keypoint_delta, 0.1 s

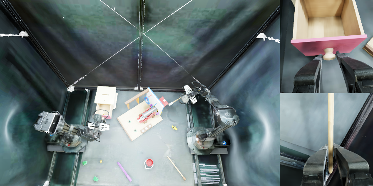R 374 1173 546, -41 90 17, -50 -37 78, 8. L -259 1185 353, 8 64 77, 100 -2 -9, 24. Camera 1248, 2 90 44, 100 -2 0

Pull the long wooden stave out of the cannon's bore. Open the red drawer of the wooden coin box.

R503500497495496506503502494 L500500500476500502525500498
